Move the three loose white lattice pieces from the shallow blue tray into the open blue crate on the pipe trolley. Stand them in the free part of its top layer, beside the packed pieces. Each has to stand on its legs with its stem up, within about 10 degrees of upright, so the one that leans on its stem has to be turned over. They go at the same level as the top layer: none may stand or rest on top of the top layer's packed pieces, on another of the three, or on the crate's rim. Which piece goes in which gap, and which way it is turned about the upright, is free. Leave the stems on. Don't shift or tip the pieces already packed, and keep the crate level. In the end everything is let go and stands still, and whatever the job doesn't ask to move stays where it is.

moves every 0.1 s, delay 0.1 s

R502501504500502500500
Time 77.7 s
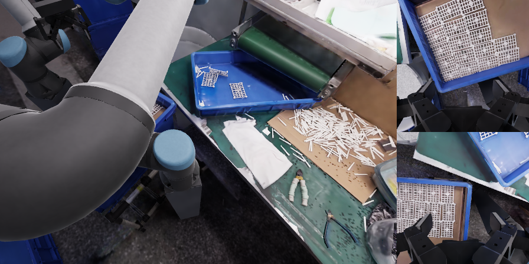C560 R467603391499600500587501450085 L396604402499600499420499440085

R509506514500508500500
R519513528500516500500
R531521541500525500500
R541528550499531500500
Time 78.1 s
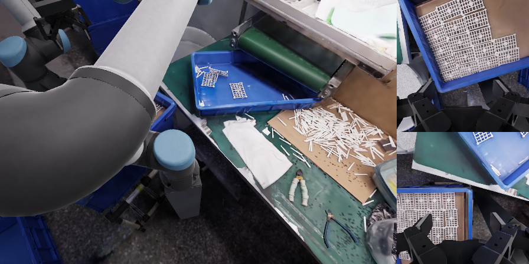C560 R473606399500600501577501436085 L396604402499600499420499440085

R551536555499537500500
R559543556499540500500
R566549554500543500500
R570554548500543500500
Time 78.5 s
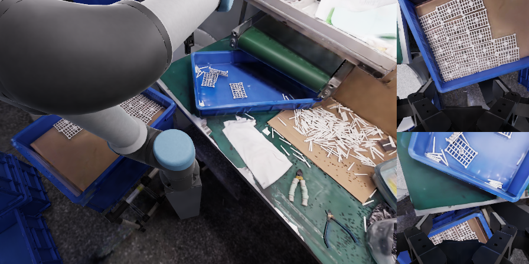C560 R490619417500600500543500410085 L396604402499600499420499440085

R571557540500542500500
R568557531499539500500
R562553523499536500500
R553546516499530500500
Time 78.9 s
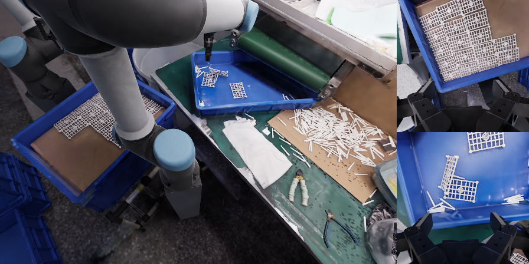C560 R518641433500600500487500401085 L396604402499600499420499440085

R541536510500523500500
R525523505500514500500
R511511501500507500500
R503504499
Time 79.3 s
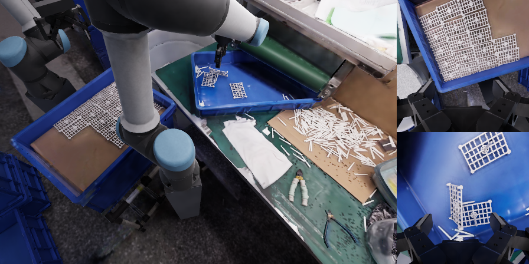C560 R529650436500600501466501406085 L396604402499600499420499440085

R501502498
R501502498
R501502498
R500502499
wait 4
R499505500506499498489
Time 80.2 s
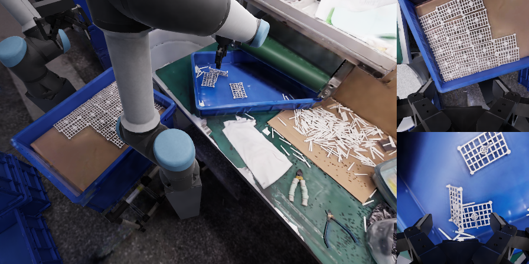C560 R529651435500600500465500406085 L396604402499600499420499440085

R498510500513499496489
R497513500518499494479
R497511500519500493489
R497510500518500493480
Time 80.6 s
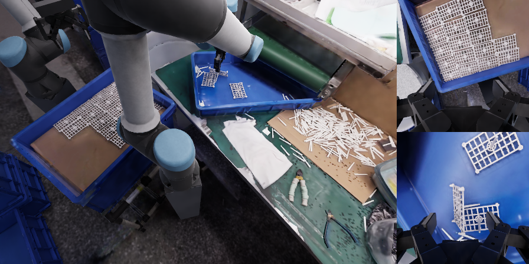C560 R528656435507598519467520408064 L396604402499600499420499440085

R497510500518499493489
R497510500518499494480
R497511500519499494489
R499511502512500496485
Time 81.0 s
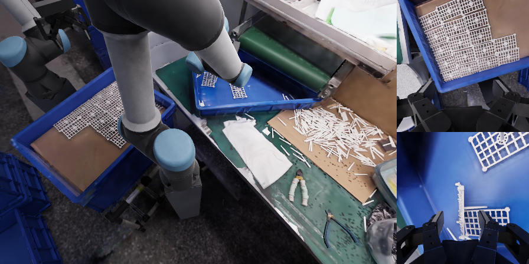C560 R527660435515590541470543415043 L396604402499600499420499440085

R501512505505500498494
R503511507500500500479
R502511507500500500483
R501506505500500500463
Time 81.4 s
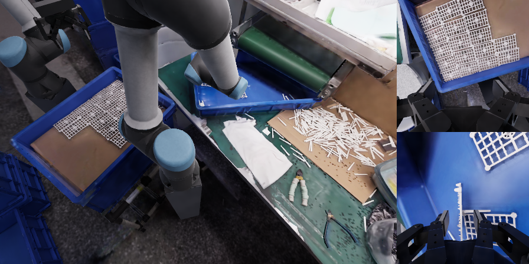C560 R528664436516588544471547417032 L396604402499600499420499440085

R500502503500500500473
R500498502500499500479
R499498502501499500491
R499498501
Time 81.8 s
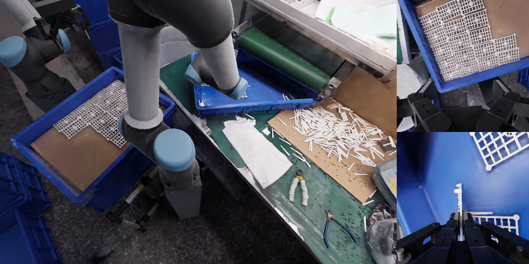C560 R528665437516588544471547417004 L396604402499600499420499440085

hold
hold
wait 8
R500495500
R500489500
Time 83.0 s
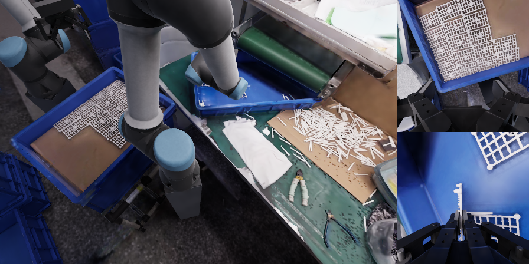C560 R528664437516588545471548417004 L396604402499600499420499440085

R500484500
R501484501
R501484501496504506496
R502484502493507512496
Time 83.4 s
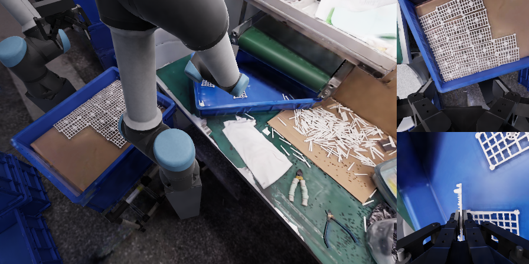C560 R528659437515589544470546417004 L396604402499600499420499440085

R502488501494506511496
R502489502494506512496
R502488501493507514496
R502488502494506511496
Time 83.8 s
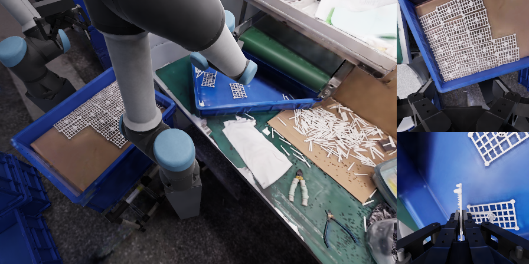C560 R528654438502594534455532416004 L396604402499600499420499440085

R502489501494506511496
R502488502493507513496
R502489502494507511496
R502489502494506511496
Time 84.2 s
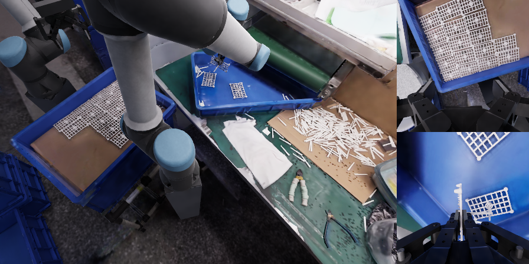C560 R529651438492596528446519418004 L396604402499600499420499440085

R502489501493507513496
R503485502491509518496
R502486501490510518496
R502486502490510518496
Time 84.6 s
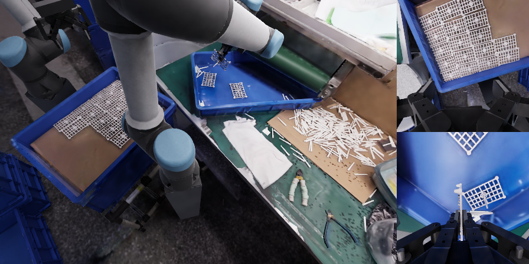C560 R529646438477595521437502423004 L396604402499600499420499440085

R502487501490510518496
R502488501490510518496
R503488501490509518496
R503487501490509518496
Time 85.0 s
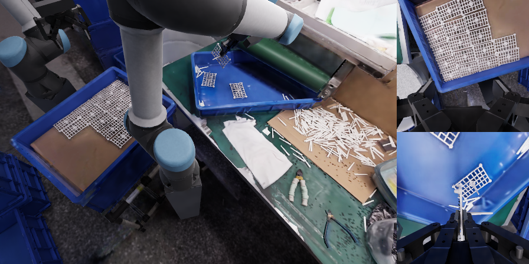C560 R530639438456589513430474434004 L396604402499600499420499440085

R503487501490509518496
R502493501494506512496
R501499501497503505496
R500503500
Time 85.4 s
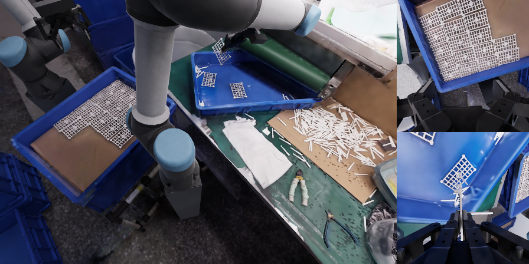C560 R531636439443582510430459442004 L396604402499600499420499440085

R500502500
R499502500
R499502500
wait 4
R480499496499502504496
R431495486495507515496
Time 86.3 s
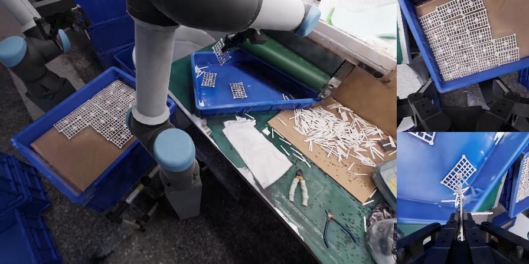C560 R530636438442581510430457443004 L396604402499600499420499440085

R375489471489513527496
R346484458483517533496
R400487470488511522496
R419489471488510518496
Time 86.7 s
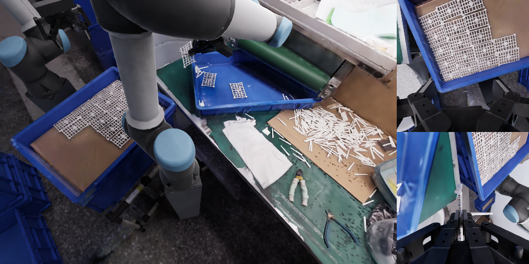C560 R484633427419558510442427464004 L396604402499600499420499440085

R444492478491507513496
R453494481493506510496
R489496496499502503496
hold
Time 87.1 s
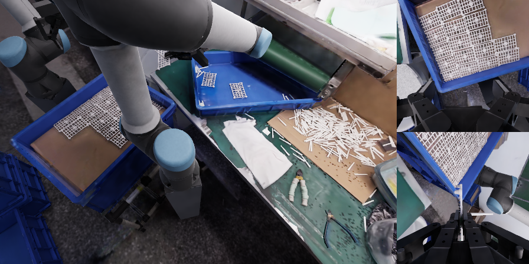C560 R470631421414550511449418474004 L396604402499600499420499440085

hold
hold
L504501500500499499500
L515504500501496497500
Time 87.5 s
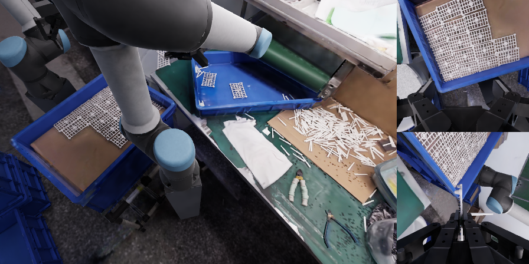C560 R470631421414549511450418474004 L396604402499600499420499440085

L530508501502491493500
L545513502503486490500
L556516505504481486500
L565518507504478484500
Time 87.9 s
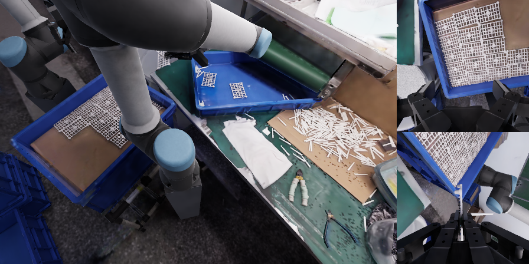C560 R470631421414549512449418474004 L411608403511599503431509428085

L569519511503476482500
L570519515502475481500
L566518519501474480500
L561516521501474480500
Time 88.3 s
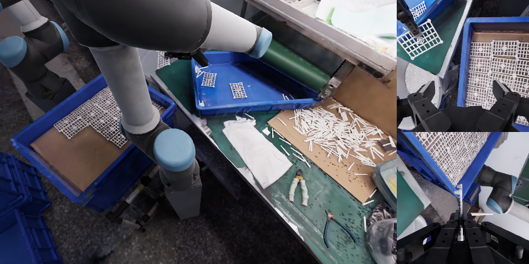C560 R470631421414549512449418474004 L433614406530595511457523413085

L554515523500475481500
L546513523500478483500
L536511521499482486500
L526508517499486489500
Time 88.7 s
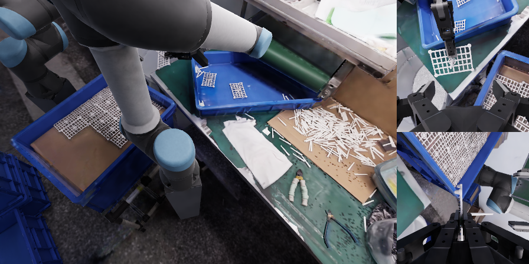C560 R470631421414549512449418474004 L452619414546586522491529405085

L516506511499491493500
L507503505500496497500
L501502501
hold
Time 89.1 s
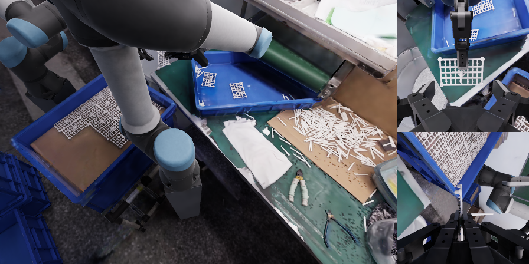C560 R470631421414549512449418474004 L458620418551582526503529404085

hold
hold
hold
L503505503499500500460
L505509506499501500460
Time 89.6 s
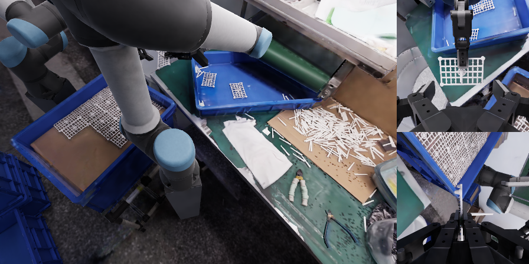C560 R470631421414549512449418474004 L458621418551582526504529404082

L506513508499501500460
L505513508499501500471
L506513506499500500471
L506513505499500500482
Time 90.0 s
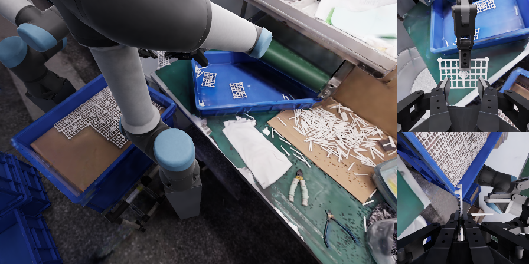C560 R470631421414549512449418474004 L460624420551582525503528404039

L504509502500500500480
L502506501500500500493
L501502500500500500477
L501502500500500500483
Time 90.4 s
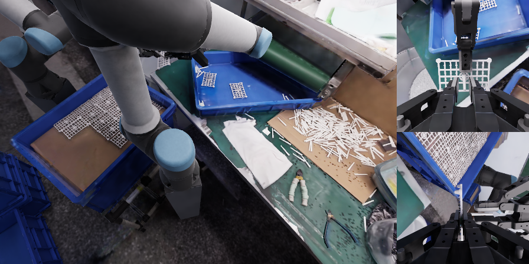C560 R470631421414549512449418474004 L461627421552582525503527404015

L500501500500500500485
hold
hold
hold
R500501500500500500514
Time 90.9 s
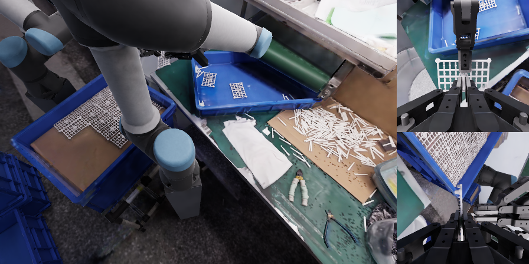C560 R470631421414549512449418474004 L461627421552582525503527404004

R500501500500500500514
R501500499500500500514
R502499499
R507496499
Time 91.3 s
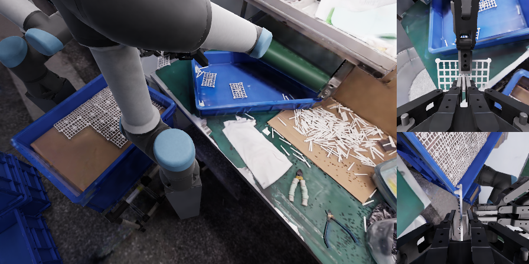C560 R470630421414549512449418474017 L461627421552582525503527404004

R510494499
R512492499500500499507 L499498500
R511492499500500499507 L499497500
R510492500500500500506 L499496500
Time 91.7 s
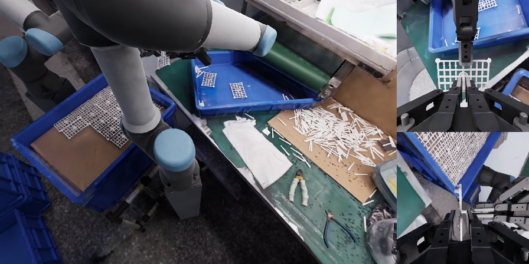C560 R473628421414550512449418474021 L461627421551582525503527404004

R509493500 L500495499
R506495500 L500495499
R505493500500500500519 L500489498
R503490500500500500519 L499484498
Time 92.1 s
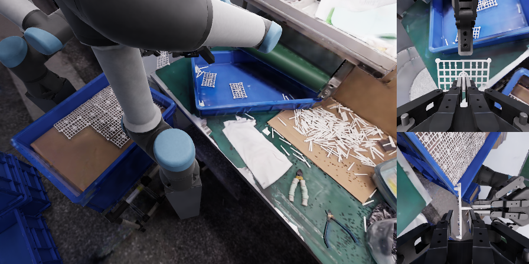C560 R476626420414549512450418474024 L461627421551582525503528404004

R503487500500500499518 L499479498
R503487500500500499506 L499479498
R503486500 L500478497
R503490501 L500484497
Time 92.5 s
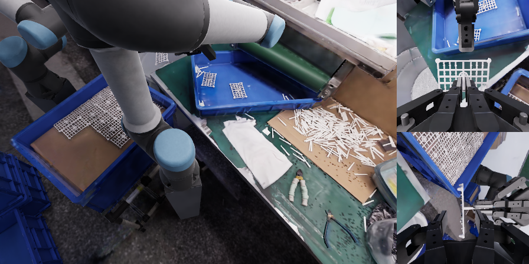C560 R476622420414550511449418474042 L460622421551582525503528404004

R502495501 L501489498
L501494499
L501495499
L501495499
L501495499
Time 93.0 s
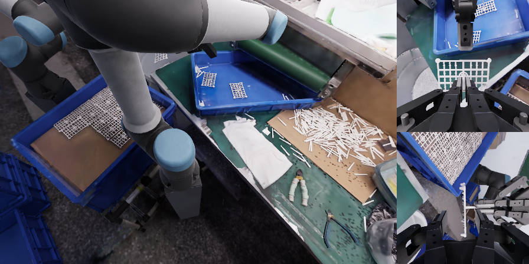C560 R477620420414550511449418474042 L460619421551582525503528404004

L501496499
L500498499
hold
hold
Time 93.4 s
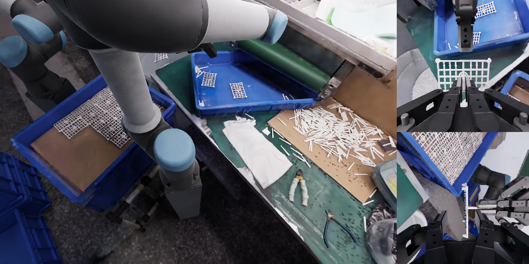C560 R477620420414550512449418474042 L460618421552582525503527404004

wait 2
R501503499501498499500
R503511498504494495500
R508522496509487489500
R513533496513481482500
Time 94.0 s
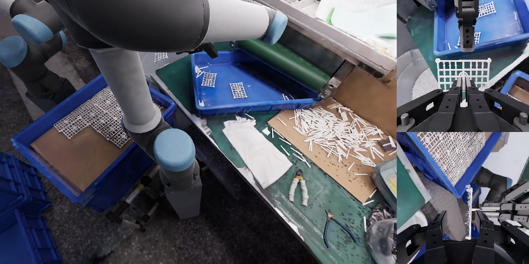C560 R478622420416553509447421469042 L460618421552582525503527404004

R520541497516475478500
R526545500517471474500
R534546503517468472500
R539544508517467470500
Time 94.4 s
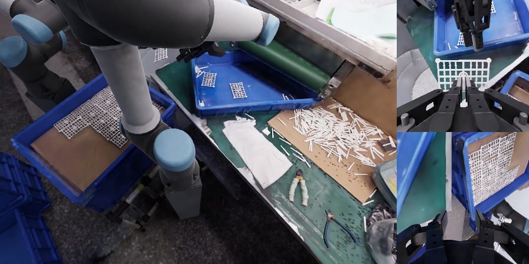C560 R487636420434575498442448437042 L460618421552582525503527404004

R543539513515467470500
R544531517514469470500
R543523519512472471500
R538515520510475474500
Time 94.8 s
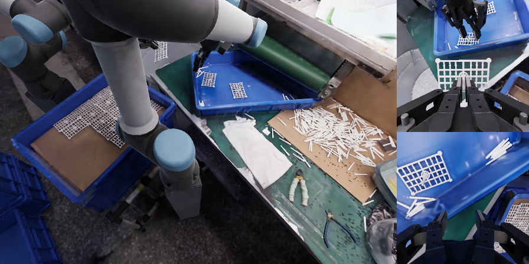C560 R504649425470595495460483410042 L460618421552582525503527404004

R532509518507479478500
R523504514504485483500
R513502508502491489500
R503502503501496496500
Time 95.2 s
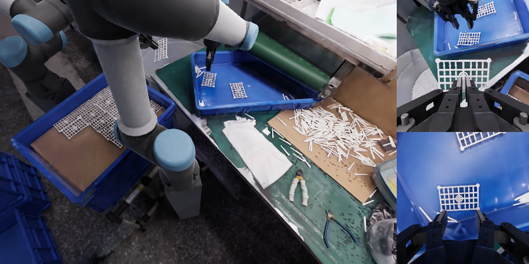C560 R516652431498600500481499402042 L460618421552582525503527404004

R498502500
R497502499
R498502499
R498502499
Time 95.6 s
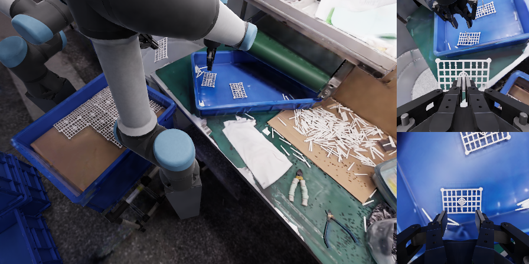C560 R517652432500600500483500401042 L460618421552582525503527404004

R498501499
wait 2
L498503493500503502496
L492510472501511504496
L480521443503522508496
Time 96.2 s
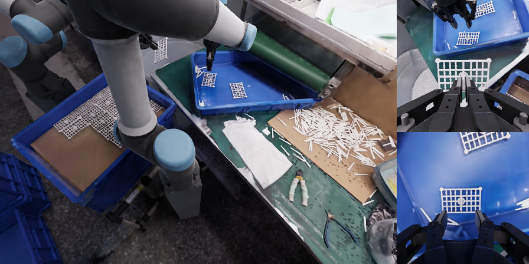C560 R516652431500600500483500401042 L459619419551583524500527404004

L465531415505533511496
L447539397506542515496
L428544388507550517496
L409547390508556517496
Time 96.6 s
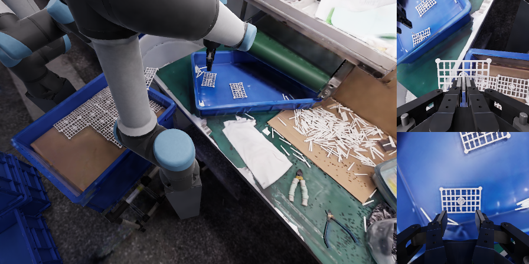C560 R516652431499600500483500401042 L445631388545589508456530415004

L392549398509560517496
L380548414510562516496
L374545433510561516496
L376541454509559515496
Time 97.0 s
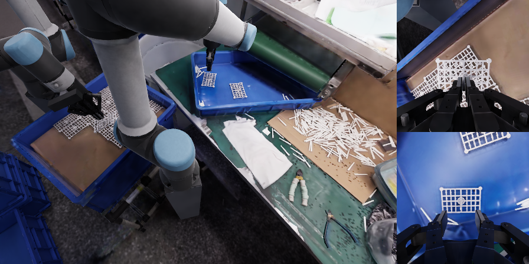C560 R516652431500600500483500401042 L398651350520598492403519485004

L384536473508555514496
L399531489507549512496
L417524499506540510496
L439517504505530507496
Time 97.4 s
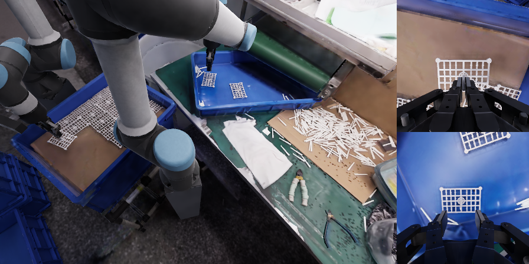C560 R516652431500600500483500401042 L363661344501600494409504542004

L463510505503518504496
L485505503501508502496
L497501501
hold
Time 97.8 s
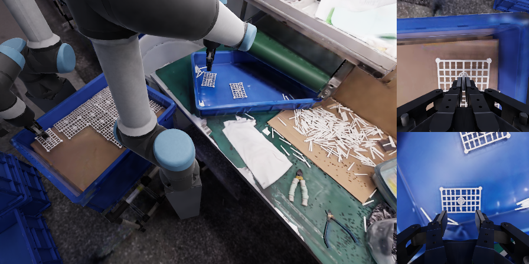C560 R516652431500600500483500401042 L350665345495600498421497561004

hold
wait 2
R500506500 L500503499
R500512501 L500506499499499501496
R500516501 L500510500
